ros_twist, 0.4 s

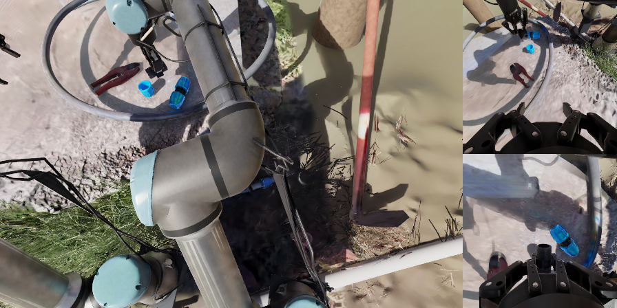R 605 312 458, -7 6 -100, -72 -69 1, 39. L 471 681 561, 14 -32 -94, -99 -2 -14, 88. Camera 100 -105 1033, 39 18 -90, 20 -97 -11

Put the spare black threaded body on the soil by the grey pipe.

right_twist: {linear: {x: 0.004, y: -0.019, z: 0.002}, angular: {x: 0.00, y: 0.00, z: -0.09}}
right_gripper: {position: 0.000}
left_twist: {linear: {x: 0.000, y: 0.000, z: 0.000}, angular: {x: 0.00, y: 0.00, z: 0.00}}
left_gripper: {position: 0.088}
